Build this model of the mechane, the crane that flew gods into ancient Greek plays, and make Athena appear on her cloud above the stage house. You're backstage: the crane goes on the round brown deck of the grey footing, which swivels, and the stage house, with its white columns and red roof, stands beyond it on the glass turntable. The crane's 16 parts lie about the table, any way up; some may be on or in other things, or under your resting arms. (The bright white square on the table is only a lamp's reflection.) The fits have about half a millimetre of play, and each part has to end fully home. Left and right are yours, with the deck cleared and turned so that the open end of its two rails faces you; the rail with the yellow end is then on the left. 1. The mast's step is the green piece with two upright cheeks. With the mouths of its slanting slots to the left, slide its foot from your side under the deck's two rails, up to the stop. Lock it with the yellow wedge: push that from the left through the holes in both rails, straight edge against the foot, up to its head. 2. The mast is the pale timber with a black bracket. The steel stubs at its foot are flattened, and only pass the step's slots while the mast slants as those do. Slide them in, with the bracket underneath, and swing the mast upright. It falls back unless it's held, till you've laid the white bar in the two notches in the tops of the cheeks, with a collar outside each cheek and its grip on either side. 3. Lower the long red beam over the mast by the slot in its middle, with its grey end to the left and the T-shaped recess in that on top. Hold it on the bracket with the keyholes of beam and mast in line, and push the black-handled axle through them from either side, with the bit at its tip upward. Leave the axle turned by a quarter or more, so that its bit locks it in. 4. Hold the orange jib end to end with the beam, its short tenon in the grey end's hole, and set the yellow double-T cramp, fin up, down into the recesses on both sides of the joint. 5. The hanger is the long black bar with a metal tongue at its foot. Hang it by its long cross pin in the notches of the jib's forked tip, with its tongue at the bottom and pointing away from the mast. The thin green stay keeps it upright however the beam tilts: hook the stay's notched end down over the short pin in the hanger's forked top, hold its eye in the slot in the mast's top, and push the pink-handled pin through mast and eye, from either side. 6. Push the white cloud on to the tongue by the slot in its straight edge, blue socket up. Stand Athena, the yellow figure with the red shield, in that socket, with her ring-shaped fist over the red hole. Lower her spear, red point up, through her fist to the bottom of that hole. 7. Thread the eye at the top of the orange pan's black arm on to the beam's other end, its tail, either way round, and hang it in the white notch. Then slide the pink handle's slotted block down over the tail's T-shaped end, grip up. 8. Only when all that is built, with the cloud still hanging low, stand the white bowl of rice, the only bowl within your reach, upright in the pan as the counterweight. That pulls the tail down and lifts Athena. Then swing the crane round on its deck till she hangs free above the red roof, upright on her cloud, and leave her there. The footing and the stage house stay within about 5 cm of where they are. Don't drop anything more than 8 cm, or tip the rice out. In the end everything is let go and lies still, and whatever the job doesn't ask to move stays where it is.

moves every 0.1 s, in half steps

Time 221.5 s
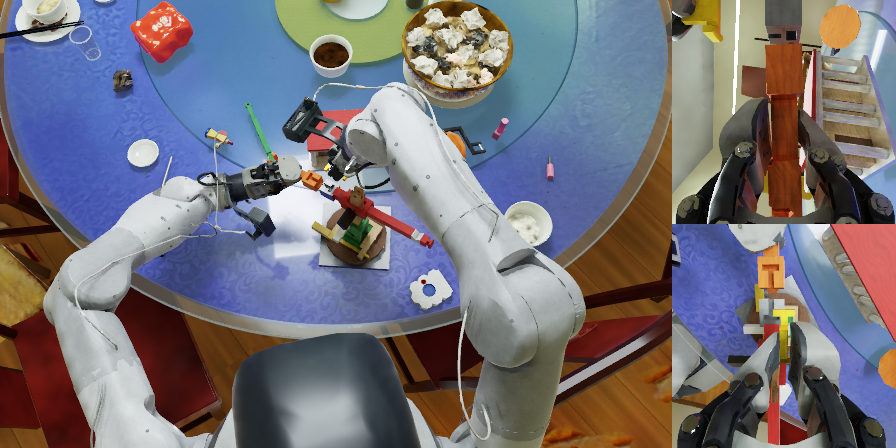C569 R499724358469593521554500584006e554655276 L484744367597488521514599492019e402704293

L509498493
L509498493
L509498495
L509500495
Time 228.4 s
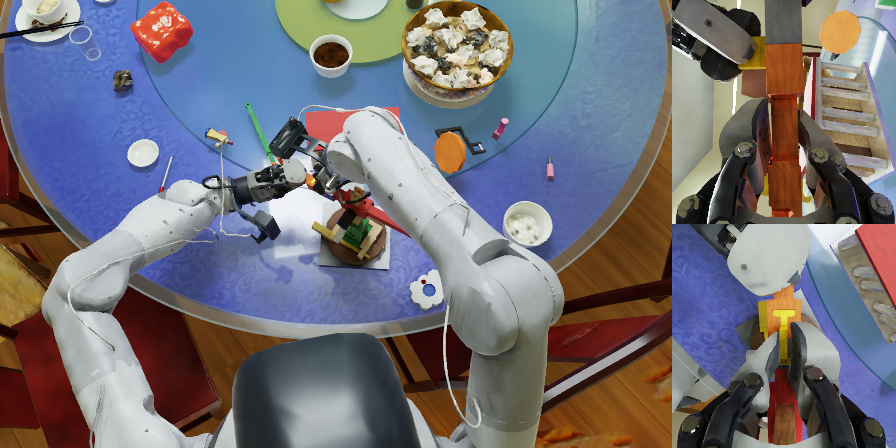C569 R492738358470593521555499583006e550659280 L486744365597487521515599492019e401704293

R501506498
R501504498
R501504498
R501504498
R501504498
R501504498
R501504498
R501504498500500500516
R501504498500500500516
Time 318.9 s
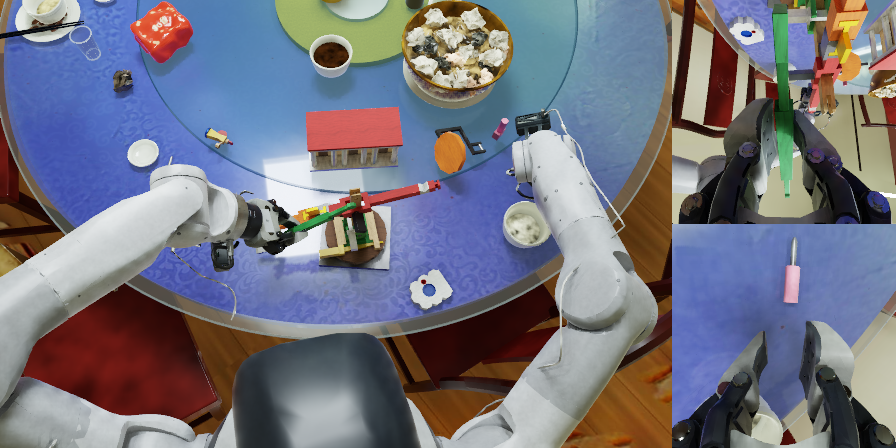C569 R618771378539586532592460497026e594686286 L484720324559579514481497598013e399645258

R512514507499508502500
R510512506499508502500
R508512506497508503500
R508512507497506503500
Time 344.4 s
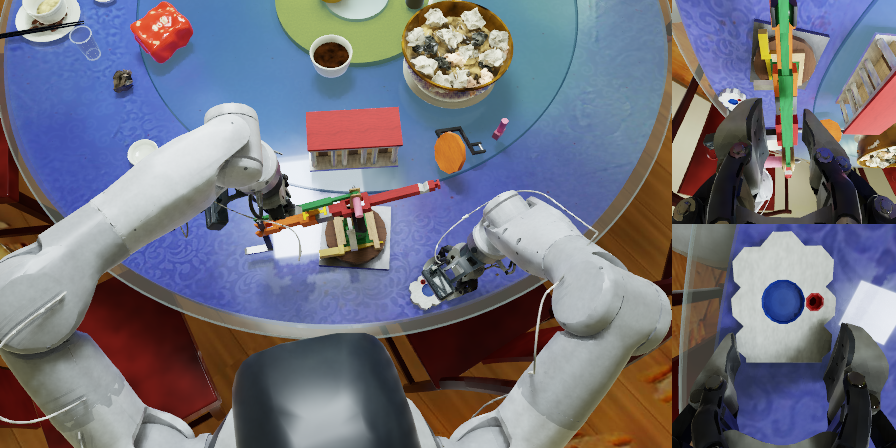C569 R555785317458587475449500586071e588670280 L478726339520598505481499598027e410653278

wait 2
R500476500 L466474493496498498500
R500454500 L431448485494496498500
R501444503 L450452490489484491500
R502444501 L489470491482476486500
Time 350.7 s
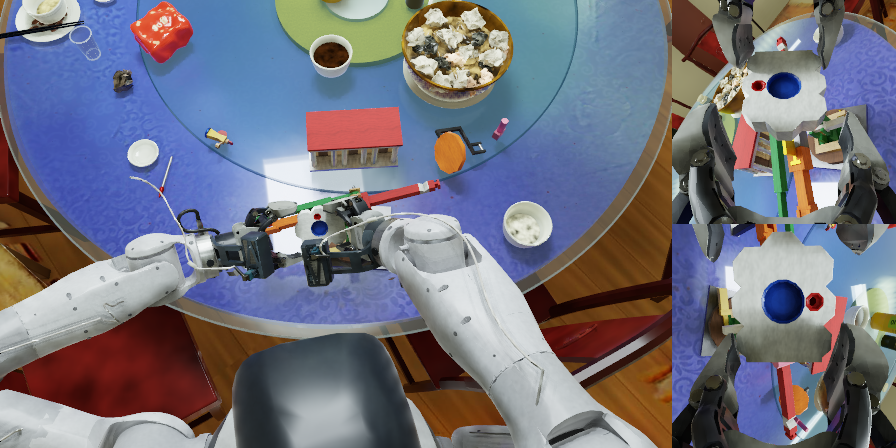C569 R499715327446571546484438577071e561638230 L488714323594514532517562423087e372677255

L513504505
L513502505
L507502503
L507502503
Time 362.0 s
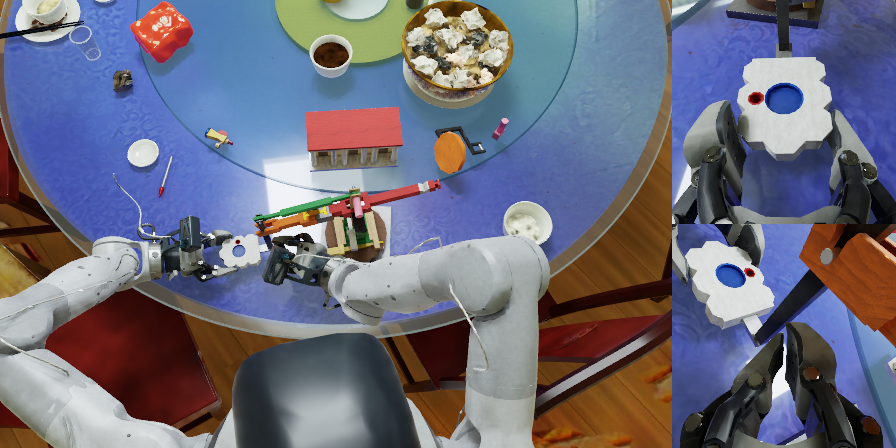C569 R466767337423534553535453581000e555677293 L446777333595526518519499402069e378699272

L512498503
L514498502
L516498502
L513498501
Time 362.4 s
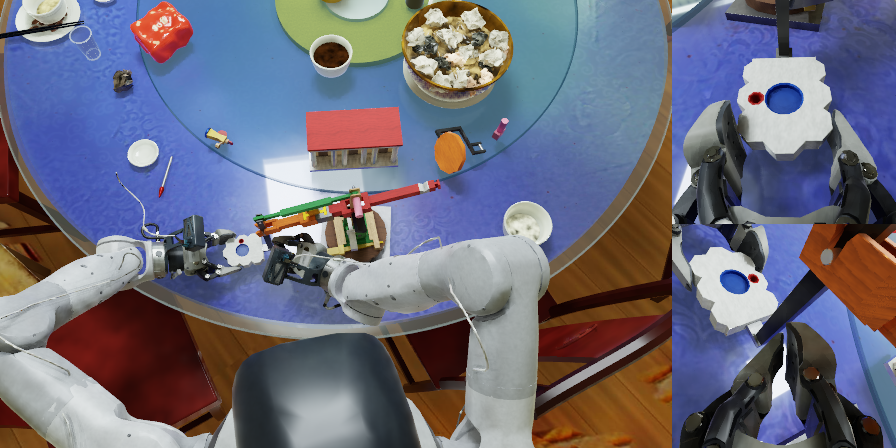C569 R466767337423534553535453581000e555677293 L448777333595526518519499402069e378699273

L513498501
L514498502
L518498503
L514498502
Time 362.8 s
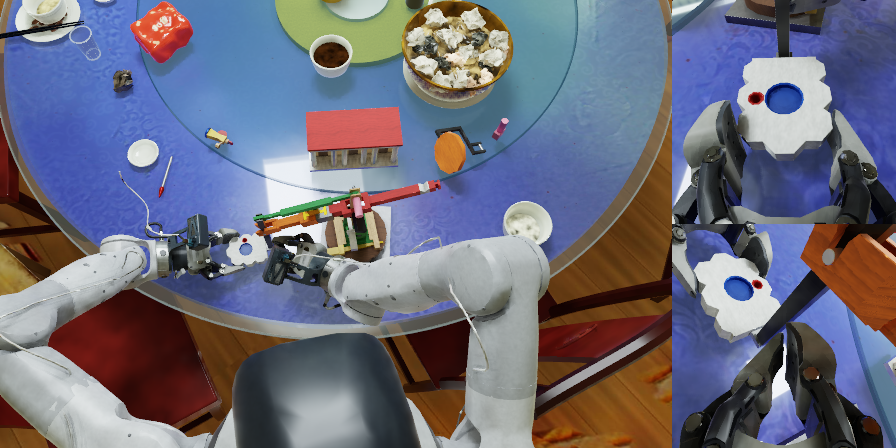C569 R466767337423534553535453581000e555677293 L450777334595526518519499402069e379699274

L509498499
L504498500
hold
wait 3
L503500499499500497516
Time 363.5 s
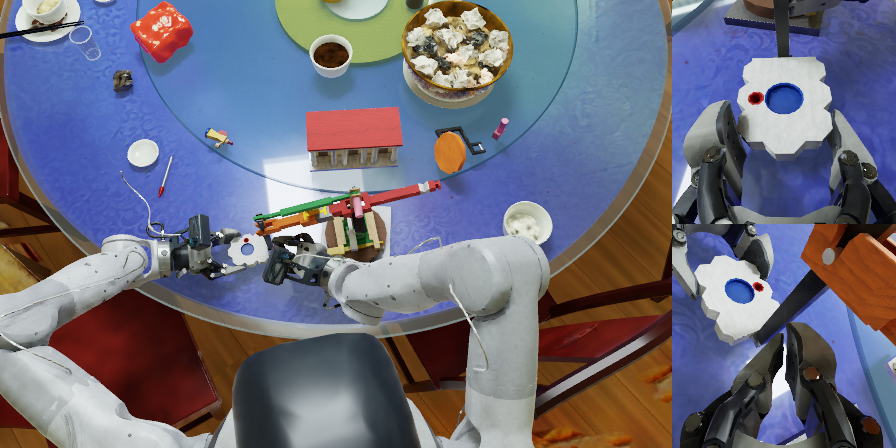C569 R466767337423534553535453581000e555677293 L450777334595526518519499402070e379699274

L502500501499500497516
L500500500500500500514
hold
hold
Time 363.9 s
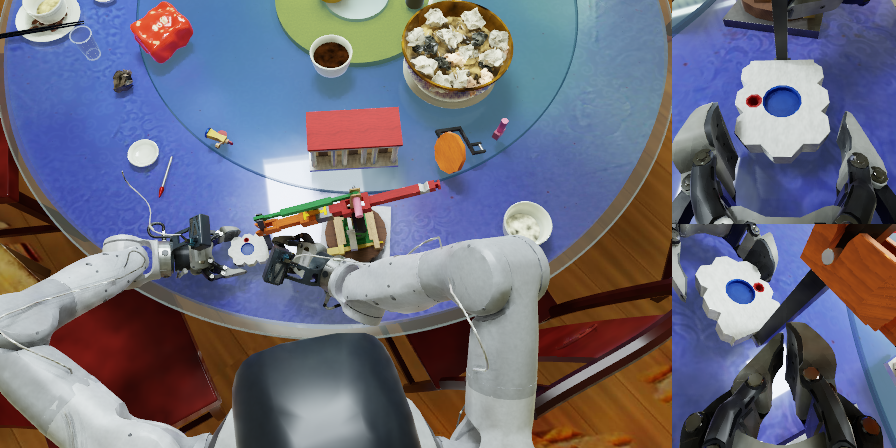C569 R466767337423534553535453581000e556676293 L451777334595525518519499402084e379699274

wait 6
R522490483 L488498497
R546480467501498498500 L474494496
R558476459502496496500 L467492495
R540484475 L477496499
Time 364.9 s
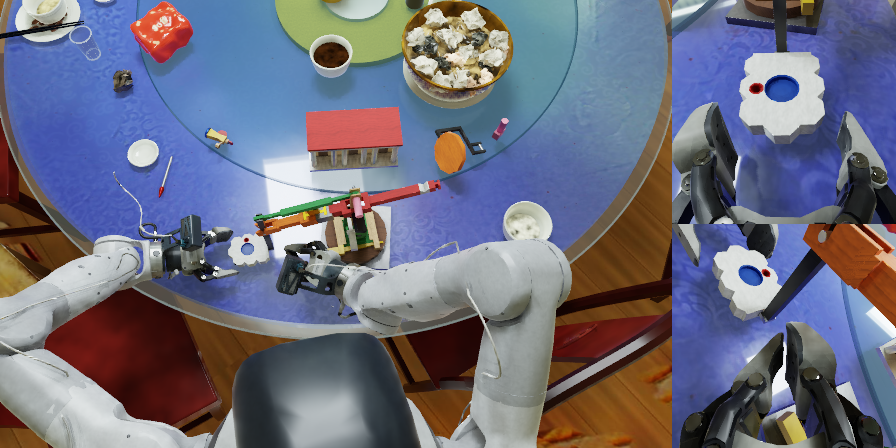C569 R474764331422535552533452581000e560671290 L446775333595525518519499402084e377698272

R538484470499490491500 L476494496
R547480459501482483500 L466492495
R548480468504484484500 L465492496
R544482471503484486500 L479474520498490506500
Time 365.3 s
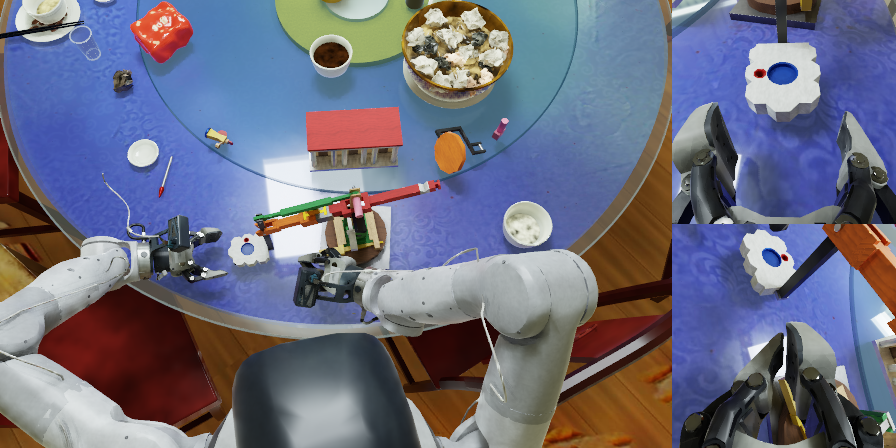C569 R482761324420543543519449584000e563662282 L440774333595527519520498402084e376697269

R544484466502482484500 L489454539494484508500
R546480467502482484500 L495438543496484509500
R546482467502482484500e515458448 L493442545496484509500e484476465
R547484470503482482500e513462447 L494440547496482509500e487478469
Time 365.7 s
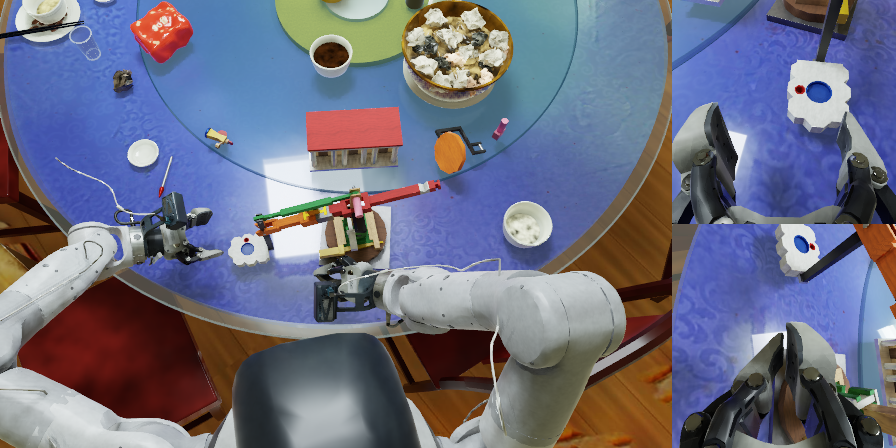C569 R490758316421552532500448585000e564653272 L438764342589535530533496406084e373691263

R546482471502484484500 L496440548496482509500
R547484474503482482540 L495444550495482511500
R550486473504478480540 L491454555495480513500
R542488483504482484538 L493464545495484511500
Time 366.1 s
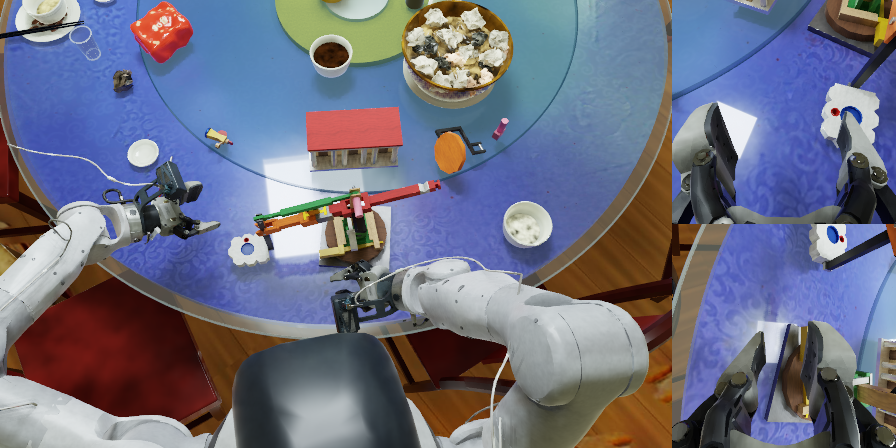C569 R500755310424562521480448583035e564646263 L436754353580544540547495412084e372686261

R547490487502482484519 L495474550495482513500
R556494484502476479508 L490480561493476517500
R540492497503486486500 L496484542495484511500e505492509
R540494497504486484500e506492479 L493488545495484511500e507498514
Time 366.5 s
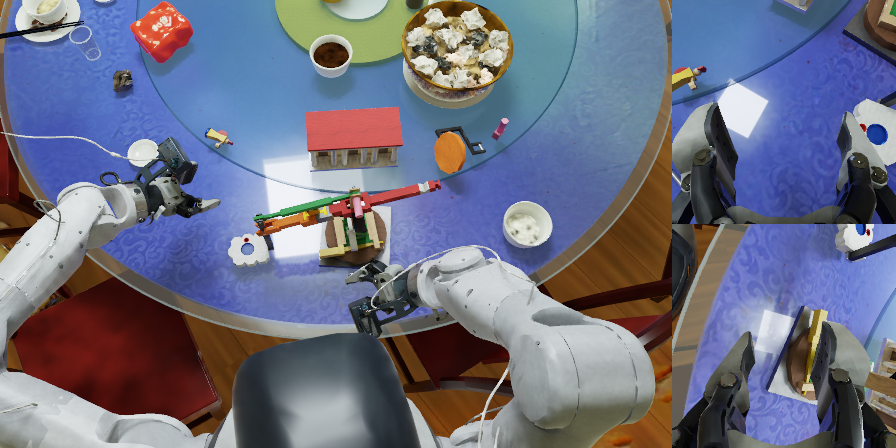C569 R509755307430571511462450578047e563643257 L434751363569553549560496420084e374682263

R553496487503476477500e505492476 L488492562493476512500
R538490498503484488500 L497490544498486510500
R539492501503484488500 L494498545497484512500
R553498492502476479500 L488506562491474516500
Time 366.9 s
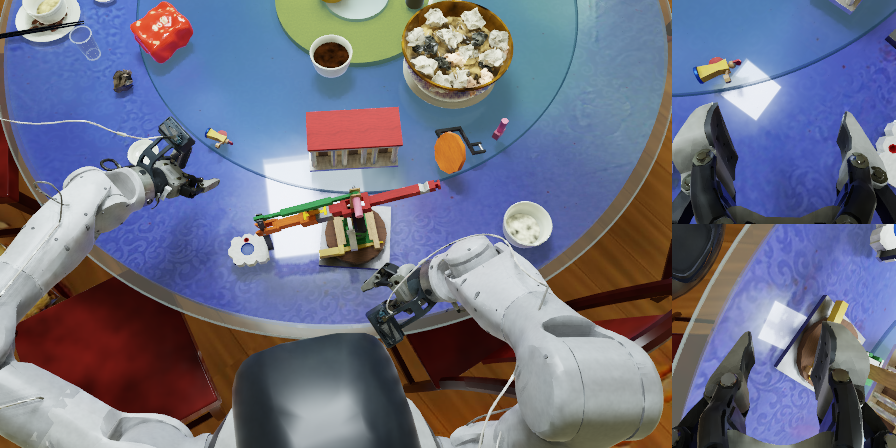C569 R518754304439579501444456570047e563642254 L432750373555561556572499430084e378680268

R537496500503486486500 L498502542495486511500
R536496502503486486500 L496510542496486509500
R552500495501478481500 L485526557492476514500
R540498503502484486500 L494520545495484511500e526510537
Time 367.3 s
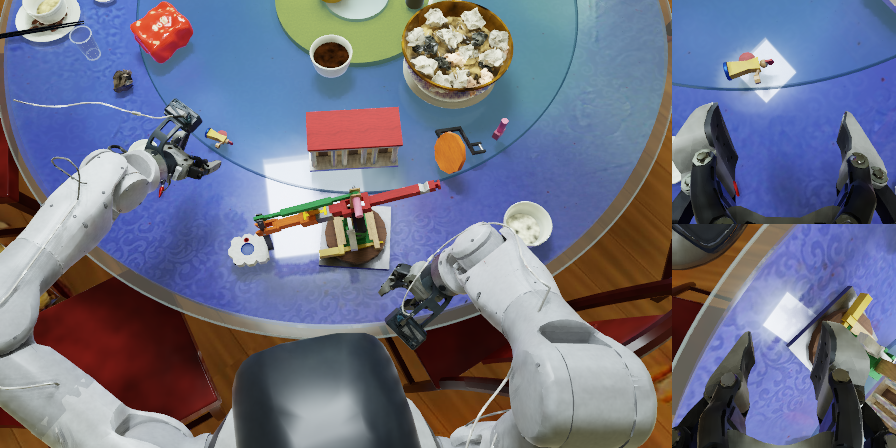C569 R527754304449586495431462561047e561642252 L430753383542568560580503441085e385679276

R535500504502486486500 L497528540496486509500e525520534
R541502500502480484500 L491544548494480510500
R540500501502482486500e502500501 L497544549493484512500
R540502503502484486500e503502503 L494546547495484513500
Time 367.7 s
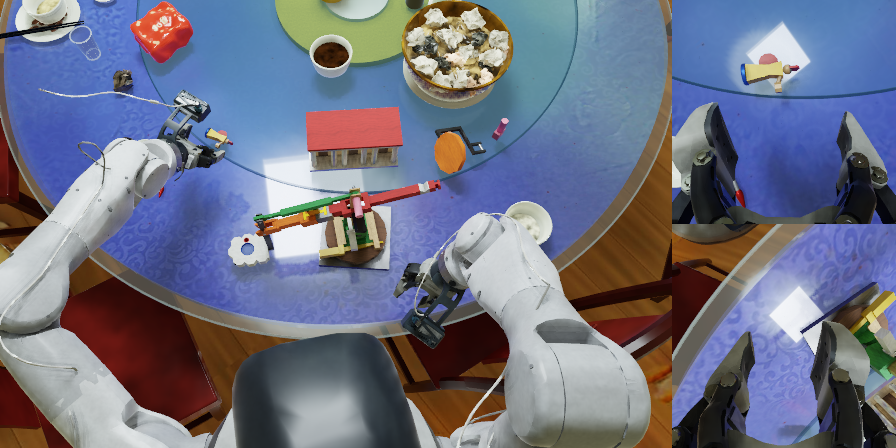C569 R535754304460591490419470551047e559642252 L428761393528573562587508451085e392682284

R542504504502482484500 L490550550495480511500
R542504504502480484500 L494554547494482510500
R551506512501476481500 L498532527495490507500
R560510518501474477500 L501510509
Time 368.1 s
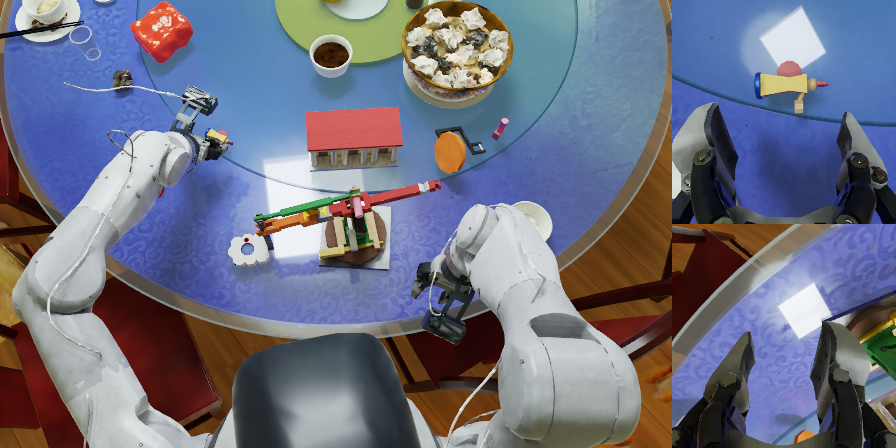C569 R545755305475596486409481536047e558642254 L427769399518577561591511460085e400687291

R563516526502474475500 Le496508498
R563520530501472477500 Le494508498
R537512520501484487500
R531512519501486487500
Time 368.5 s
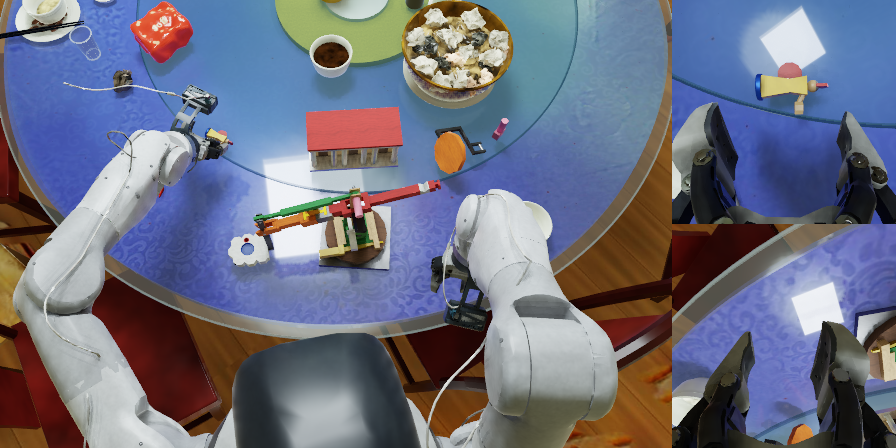C569 R555758310491598485402494521047e555644260 L427768400518577561591511460085e399688291

R540514523501482483500
R540514525500484485500e501512524
R523508514501490492500e507506514
R515508511500492496500
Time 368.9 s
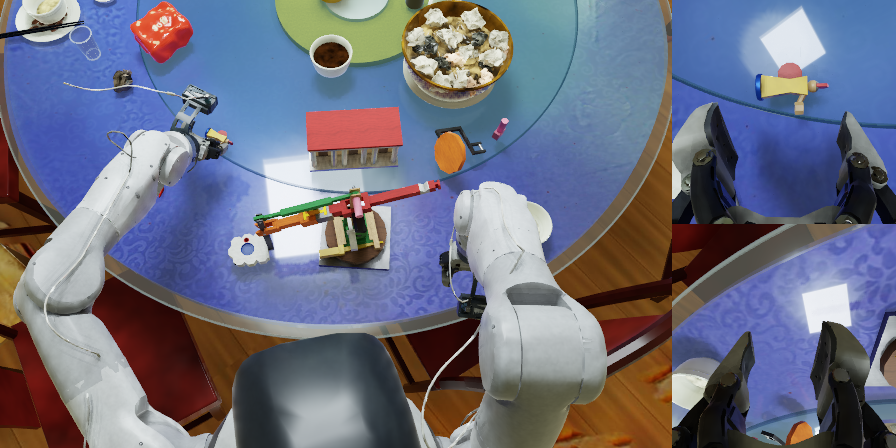C569 R562760314501599485401503511047e554646263 L427768400518577562591511460085e399688291

R520508510500490494500
R521508511501492492500
R518506509500494494500
R514506508500494496500
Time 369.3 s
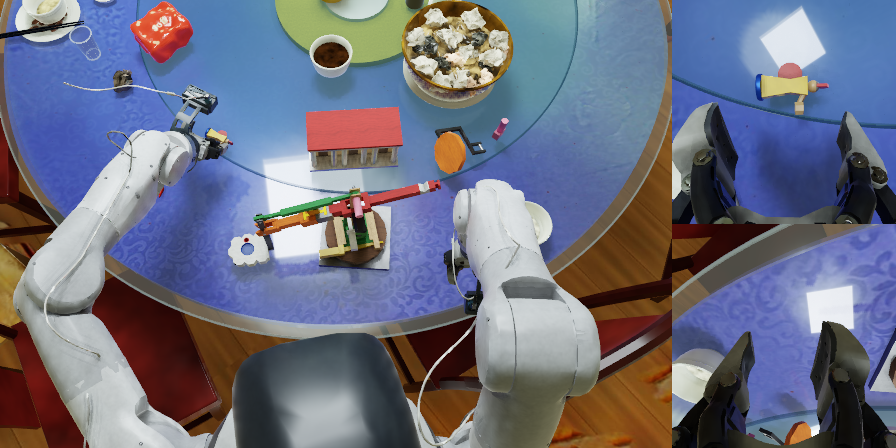C569 R565762316507599486400507505047e553647265 L427768400518577562591511460085e399688291

R513504505500494496500
R511504505500494496500
R513504505500496496500
R513504505500496496500
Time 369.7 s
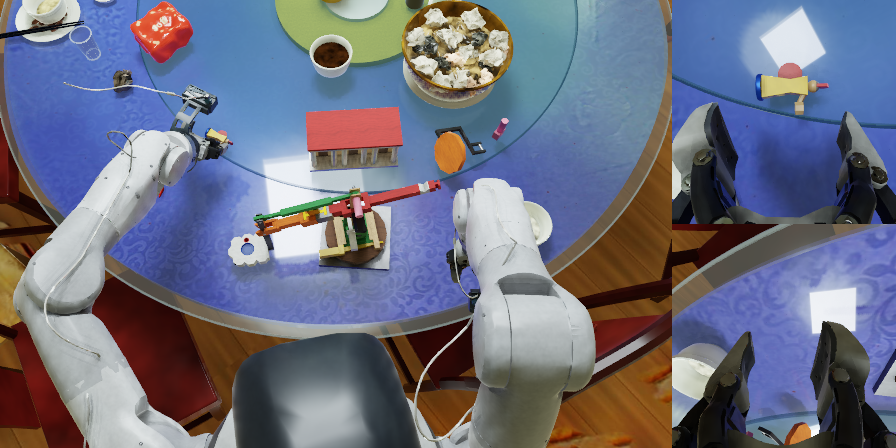C569 R568762318510598486401511502047e553648266 L427768400518577562591511460085e399688291

R507502503e512502503
Re513500501
hold
hold
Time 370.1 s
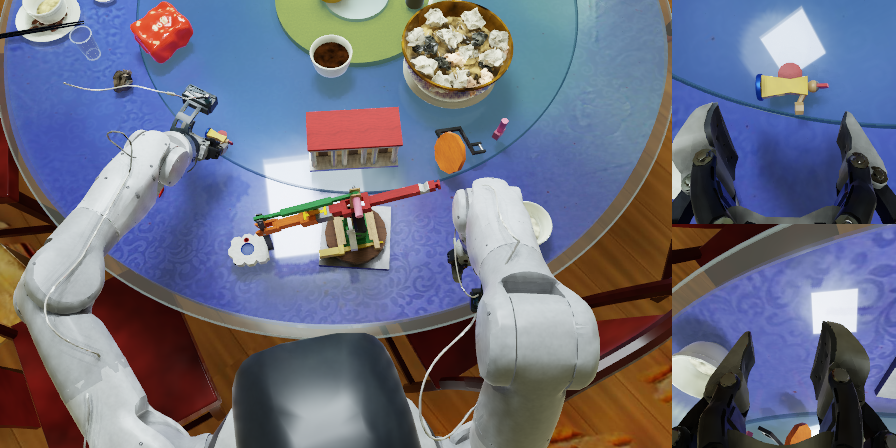C569 R568763318511598486401511501047e554648267 L427768400518577562591511460085e400688291

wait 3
L501504503
L504508506
L508512506
L511510505
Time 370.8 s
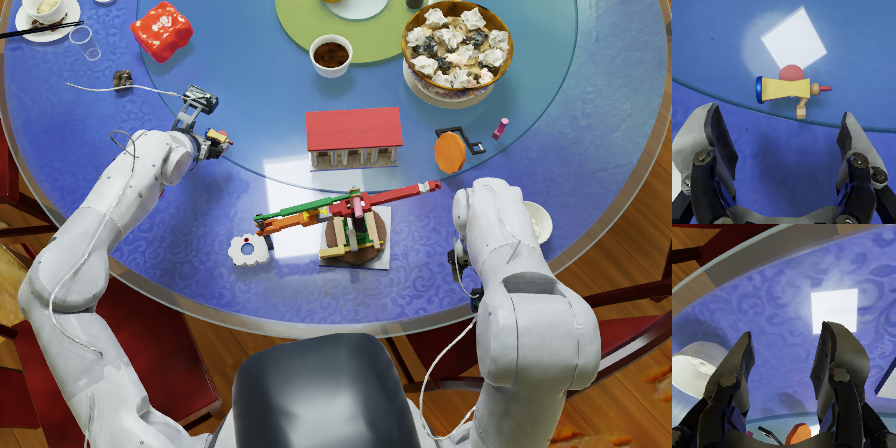C569 R568763318511598486401511501047e554648267 L427770401517577562591512460085e401689292

L509510504
L510510506
L510510506
L510510506
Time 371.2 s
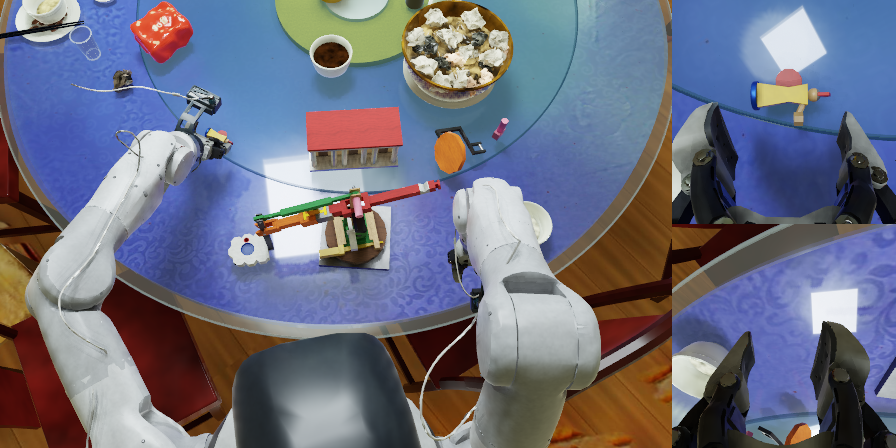C569 R568763318511598486401511501047e554648267 L428772402517577562591512460085e402691293

L508510506
L508510506
L508510507498500499500
L510510508
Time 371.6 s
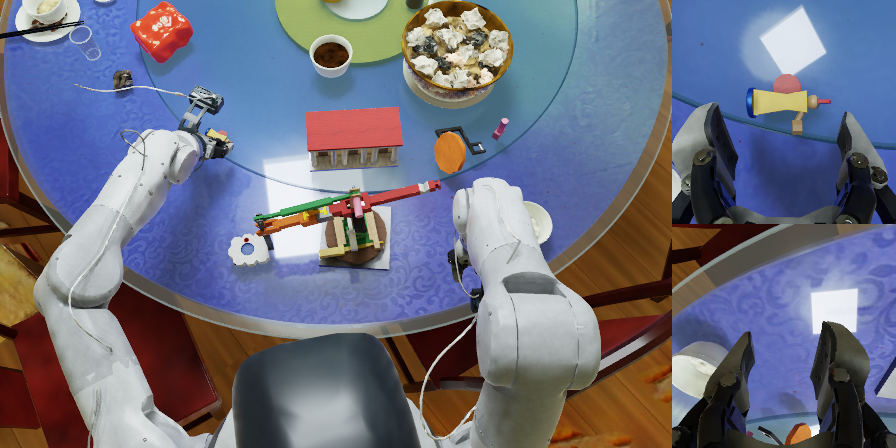C569 R568763318511598486401511501047e554648267 L429774403517577561591511460085e404693294

L508508507
L506508507
L506508507
L508508507
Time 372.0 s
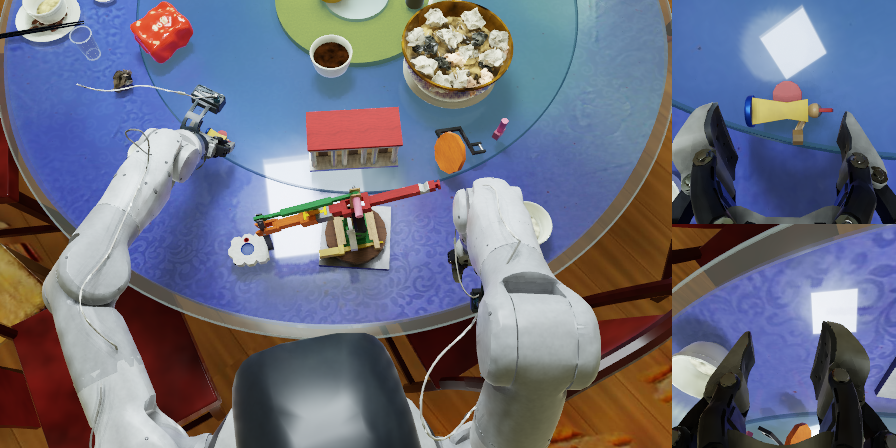C569 R568763318511598486401511501047e554648267 L429776405517577561591511460085e406695295

L507508505
L504506502
L504506500
L504504500
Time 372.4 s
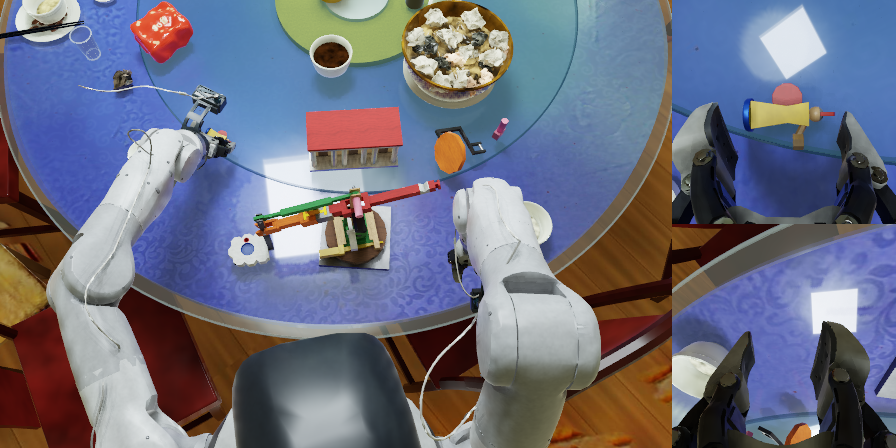C569 R568763318511598486401511501047e554648267 L429777405517577561591511460085e407696296

L504504500
L504506500
L505506498498500499495
L500500500500500500495
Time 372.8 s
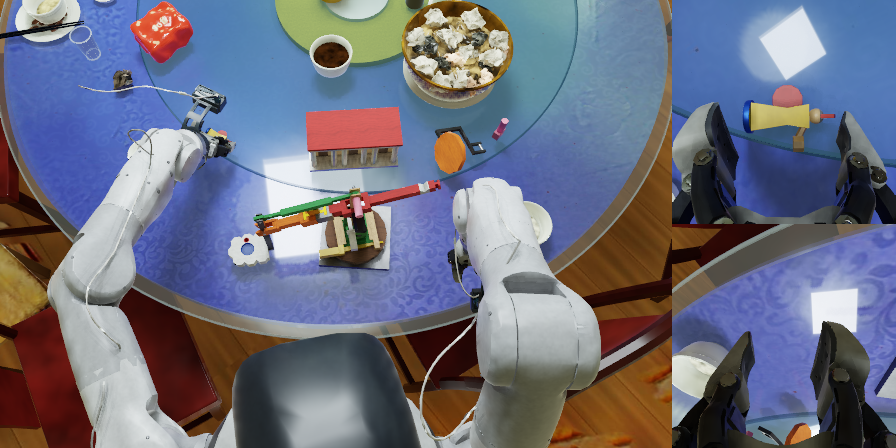C569 R568763318511598486401511501047e554648267 L429777405517577561591511461082e407696296

L500500500500500500494
L500500500500500500494
L500502500500500500494
L500502500500500500494
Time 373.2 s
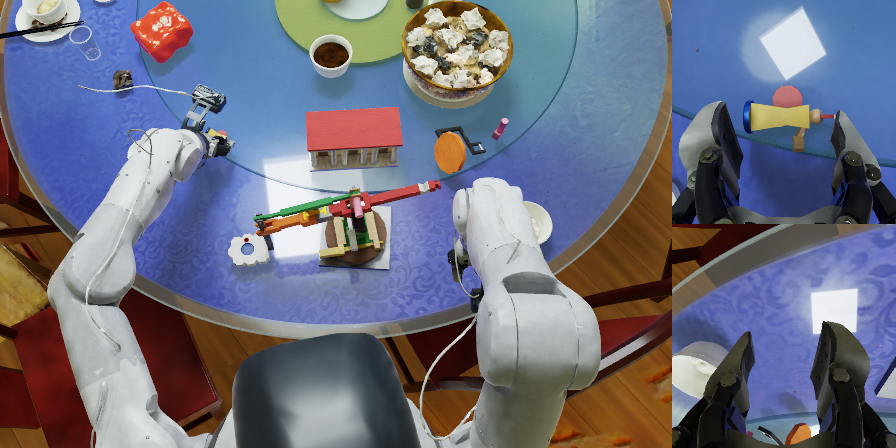C569 R568763318511598486401511501047e554648267 L429777406517577561591511461074e407696296

L501502498500500500494
L501502498500500500494
L501502498500500500494
L501502498498500499494
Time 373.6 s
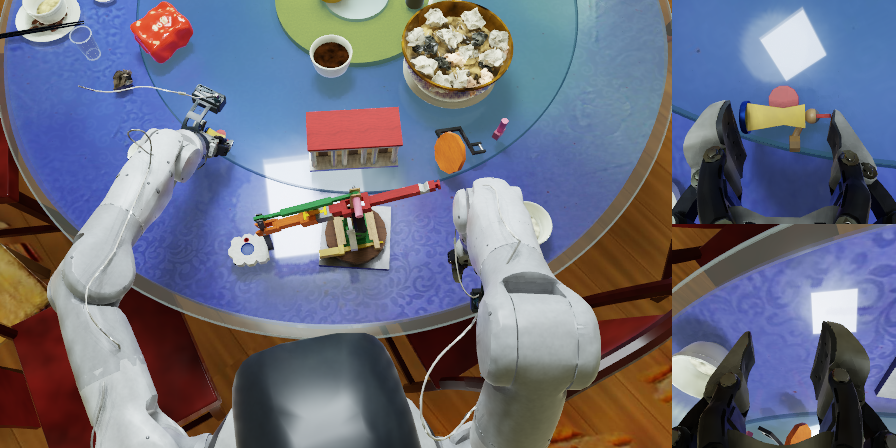C569 R568763318511598486401511501047e554648267 L429777406517577562591511461069e407696296

L501502498498500499495
L501502498500500500495
L504502500500502500507
L503502497
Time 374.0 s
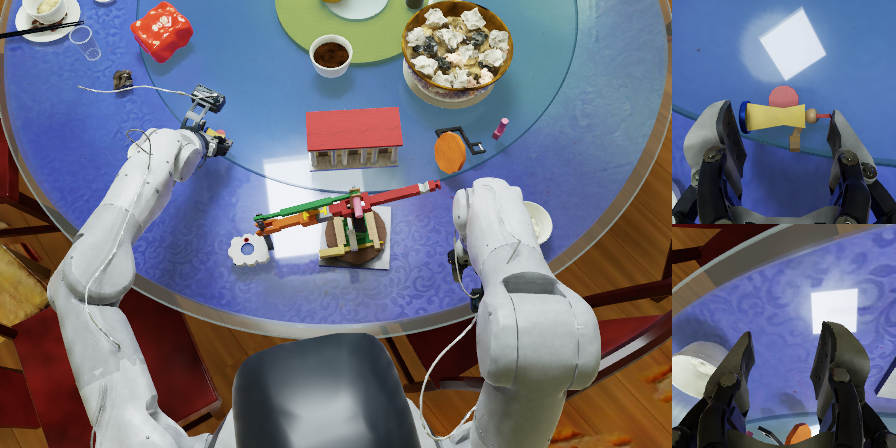C569 R568763318511598486401511501047e554648267 L429777406517577562591511461069e407696296

hold
hold
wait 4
L500480500
L500456500
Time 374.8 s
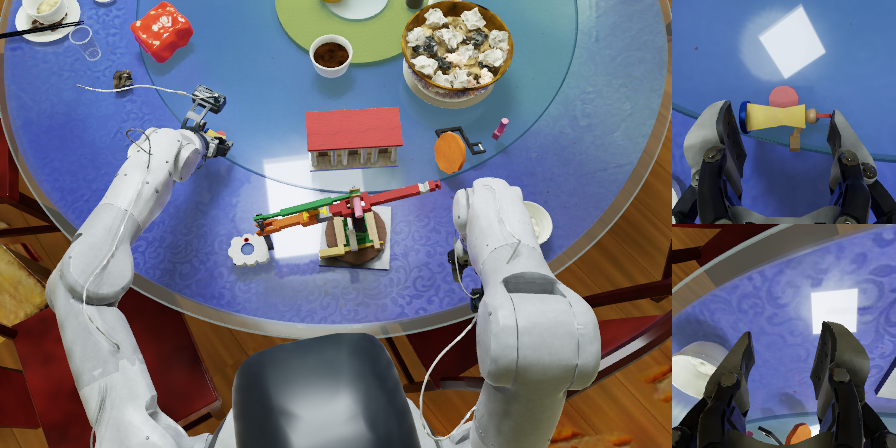C569 R568763318511598486401511501047e554648267 L429775405517578561591511460069e406695295

L500438504
L500436504
L516458483503506499500
L529478462503512499500
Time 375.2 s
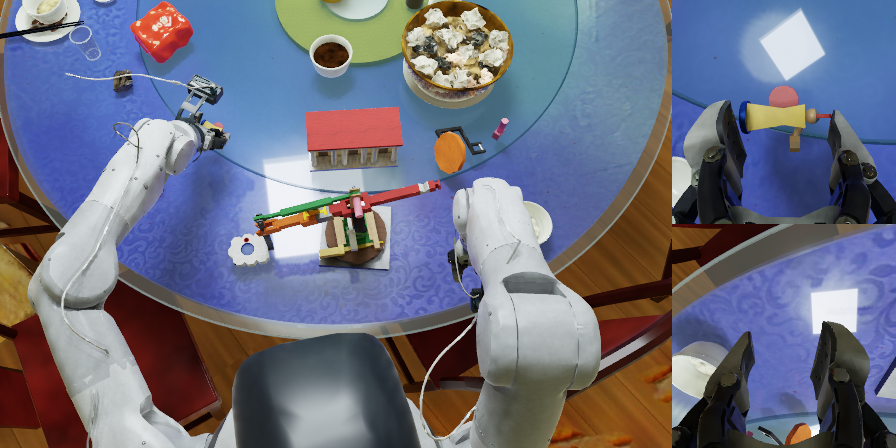C569 R568763318511598486401511501047e554648267 L431766402519577561590511458069e403688293

L531488446499516502500
L525486443500518504500e455480468
L522482446501518503500e453486466
L525480443500516500500
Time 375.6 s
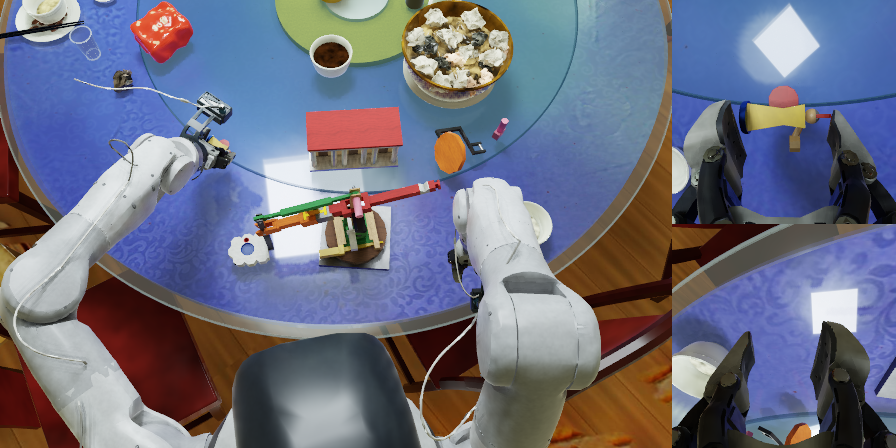C569 R568763318511598486401511501047e554648267 L435764391524578558584514447069e395684287

L525478445501516503500
L523482444501516503500
L521484444501516503500
L521484444501516503500
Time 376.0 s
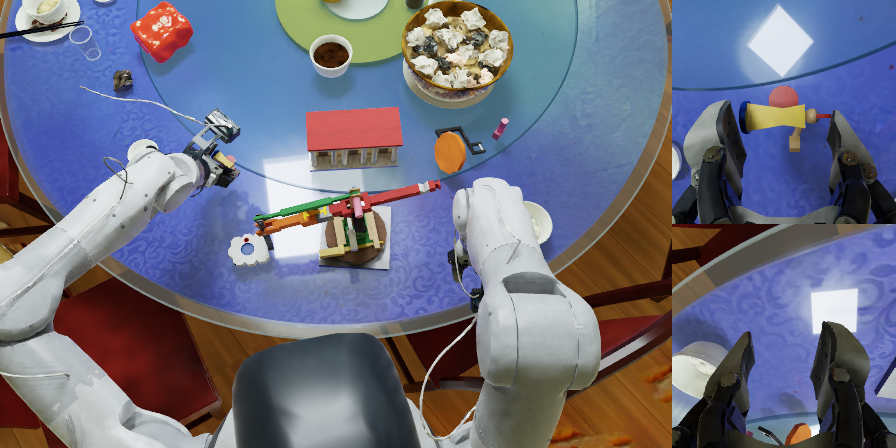C569 R568763318511598486401511501047e554648267 L440761379529578555576516437069e388681280

L521482444501516503500
L521484444500516504500e468500467
L521484444500516504500e468506467
L527480444502518501500
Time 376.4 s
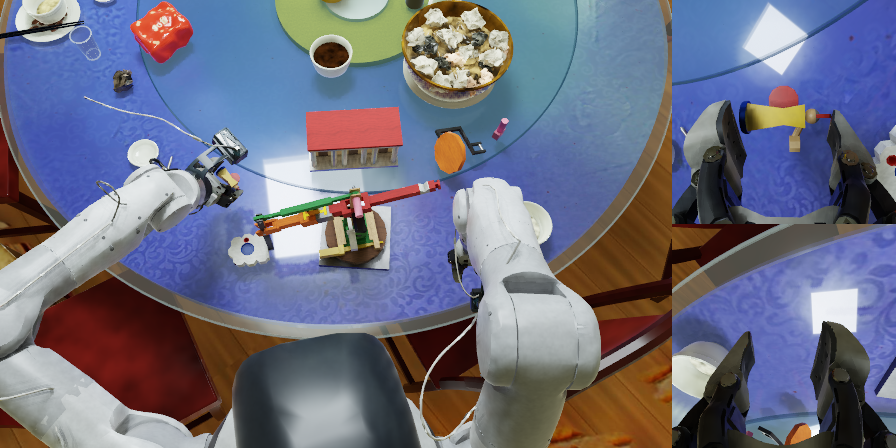C569 R568763318511598486401511501047e554648267 L443759367532580551568519429069e383680274

L525480443501518503500
L523482444501516503500
L521484444501516503500
L521484444500516504500
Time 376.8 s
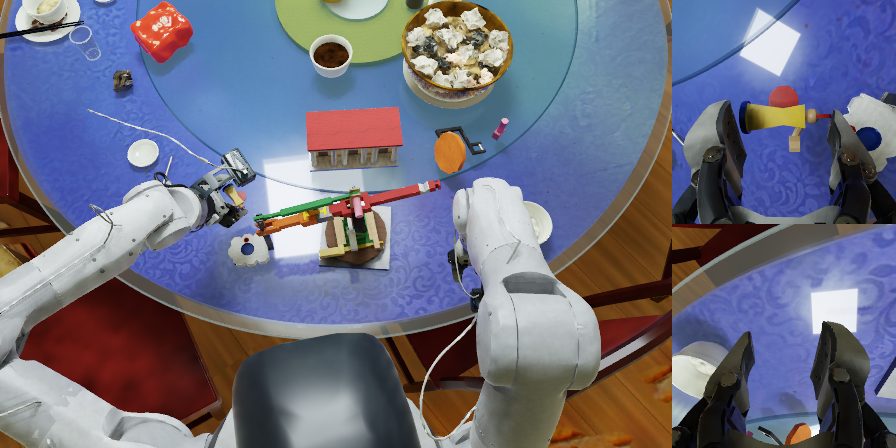C569 R568763318511598486401511501047e554648267 L448756355536580547558520421069e379679268

L520484446503514508500
L518484445504514512500e484508476
L516486444504510521500e489504485
L519484447507508525500
